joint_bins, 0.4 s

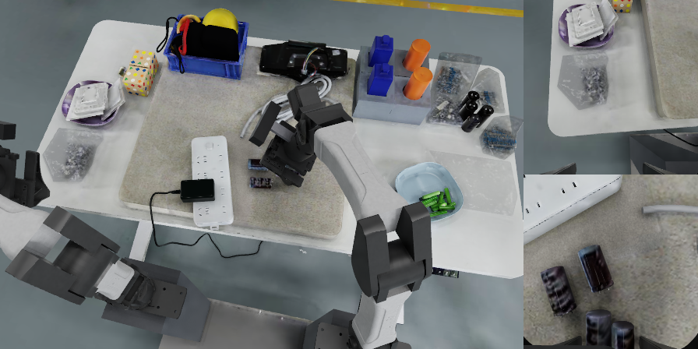R joints 30 110 93 -58 -19 -47, 331 -26 66, 6 40 -91, 98 -17 -2, 63. L joints 75 80 83 -85 33 72, 115 467 173, 56 -1 -83, 1 -100 1, 73. Camera -59 -45 873, 41 10 -91, 23 -97 0

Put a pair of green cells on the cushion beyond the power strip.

124 122 153 100 133 138 220 128 128 128 128 128 128 253
